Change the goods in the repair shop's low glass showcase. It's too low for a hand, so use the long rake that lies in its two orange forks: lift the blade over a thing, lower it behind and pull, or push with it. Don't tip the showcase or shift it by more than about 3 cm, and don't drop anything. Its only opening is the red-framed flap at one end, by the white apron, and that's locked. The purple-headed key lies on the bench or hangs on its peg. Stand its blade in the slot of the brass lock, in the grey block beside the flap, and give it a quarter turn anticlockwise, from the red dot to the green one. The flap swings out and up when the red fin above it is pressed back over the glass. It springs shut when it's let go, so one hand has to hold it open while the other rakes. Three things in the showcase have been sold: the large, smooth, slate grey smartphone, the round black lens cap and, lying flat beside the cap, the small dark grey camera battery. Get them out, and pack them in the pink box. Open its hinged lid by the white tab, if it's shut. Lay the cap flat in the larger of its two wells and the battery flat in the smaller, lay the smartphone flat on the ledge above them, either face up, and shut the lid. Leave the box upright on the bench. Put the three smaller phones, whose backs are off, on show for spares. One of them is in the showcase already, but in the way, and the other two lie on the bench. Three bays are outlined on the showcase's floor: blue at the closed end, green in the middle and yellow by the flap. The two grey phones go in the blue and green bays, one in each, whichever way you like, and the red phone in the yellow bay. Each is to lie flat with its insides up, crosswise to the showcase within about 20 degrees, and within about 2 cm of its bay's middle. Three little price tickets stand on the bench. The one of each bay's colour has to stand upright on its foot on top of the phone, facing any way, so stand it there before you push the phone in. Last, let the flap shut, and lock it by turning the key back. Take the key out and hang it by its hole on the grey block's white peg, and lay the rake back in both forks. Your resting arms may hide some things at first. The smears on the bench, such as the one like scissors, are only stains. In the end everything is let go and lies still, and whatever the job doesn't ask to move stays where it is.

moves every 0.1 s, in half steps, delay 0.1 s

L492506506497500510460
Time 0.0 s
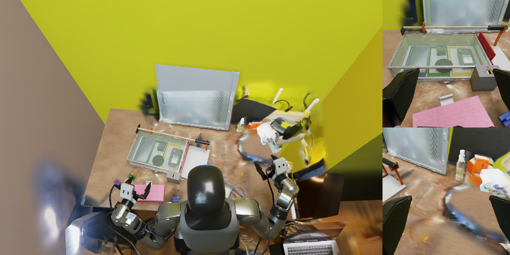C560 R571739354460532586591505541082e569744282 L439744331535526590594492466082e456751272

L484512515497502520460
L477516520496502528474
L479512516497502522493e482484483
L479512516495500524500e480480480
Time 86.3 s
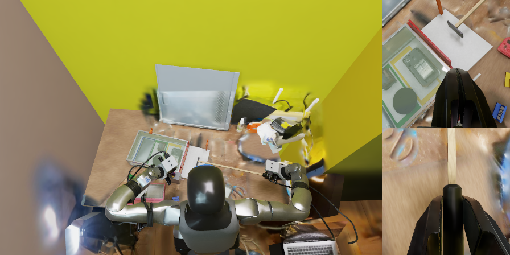C560 R579766342449585513527501596018e588711296 L475752347556571543553509416000e429697294

R509496498 L520496520504494499500
R509496498 L517494520504496499500
R510496497 L521496524502496499500
R510498497 L526500528500494497500
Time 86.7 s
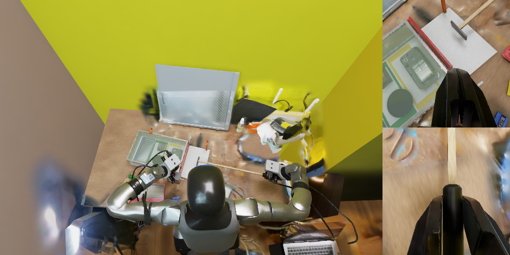C560 R579766342449585513527501596018e588711296 L478754349554571545558507419000e428704298

R510496497 L523502530500492497500
R509496498 L519502528499492498500
R509496498 L519502528499492498500
R510498497 L520502527499494498500
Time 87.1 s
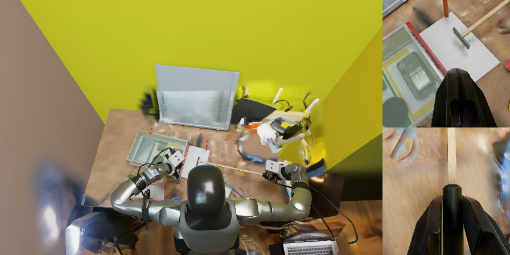C560 R579766342449585513527501596018e588711296 L482756354553571546562504422000e428712305

R510498497 L517500522499496498500
R510496497 L517496522502496499500
R509496498 L516494521503496498500
R509496498 L520494520503496498500
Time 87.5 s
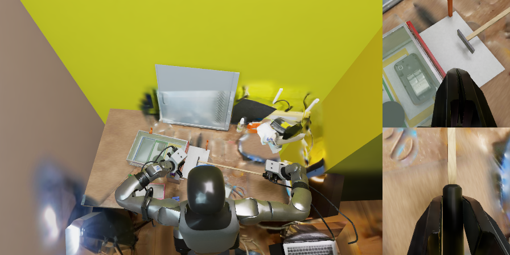C560 R579766342449585513527501596018e588711296 L484759357551573546565502424000e430716309

R510498497 L520492520502496496500
R509496498 L519490518
R509496498e500486503 L516490518503498498500
R509496498 L516488518
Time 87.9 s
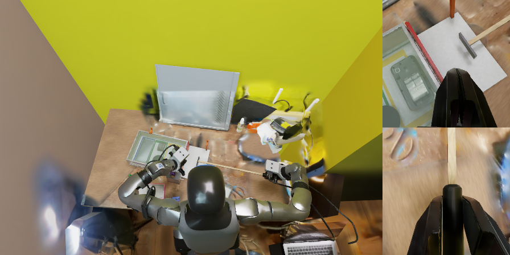C560 R579766342449585513527501596018e588711297 L486761359550573546568500426000e432719312

R509496498 L518486517505500496500
R510498497 L515486516505500496500
R512498499 L516484515505500496500
R512498499 L516484515505500496500
